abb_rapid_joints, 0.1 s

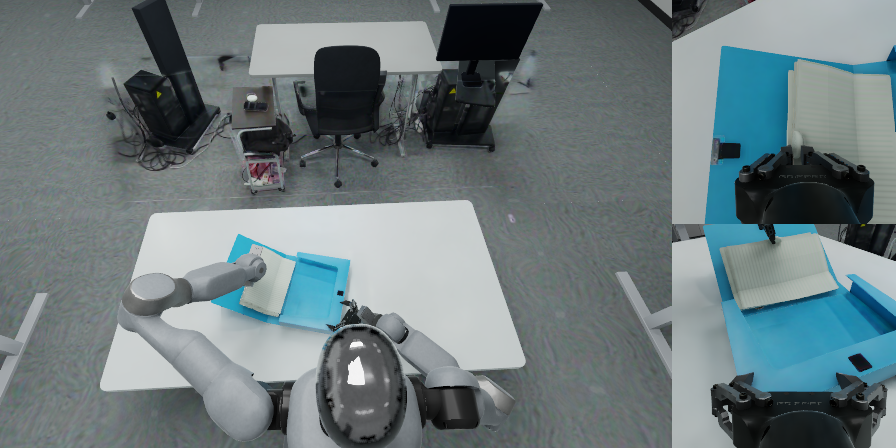R joints -65 55 -14 111 17 -36 -13, 375 32 52, 44 64 -63, 83 -56 0, 102. L joints -40 -38 114 -98 -122 28 -37, 541 354 105, 40 18 -90, -21 -94 -28, 12. Camera -89 40 1383, 56 -3 -83, -4 -100 0
T_ROB_R: MoveAbsJ [-64.7,55.0,-13.9,111.4,17.1,-35.9,-12.5], vmax, fine, tool0;
T_ROB_R: g_MoveTo 101.8;
T_ROB_L: MoveAbsJ [-40.2,-38.3,113.9,-98.2,-122.2,27.5,-37.0], vmax, fine, tool0;
T_ROB_L: g_MoveTo 11.6;

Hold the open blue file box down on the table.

T_ROB_R: MoveAbsJ [-64.7,55.0,-14.2,111.0,17.0,-36.5,-12.5], vmax, fine, tool0;
T_ROB_L: MoveAbsJ [-35.4,-43.1,111.8,-99.5,-126.1,22.4,-41.5], vmax, fine, tool0;
T_ROB_L: g_MoveTo 0.0;
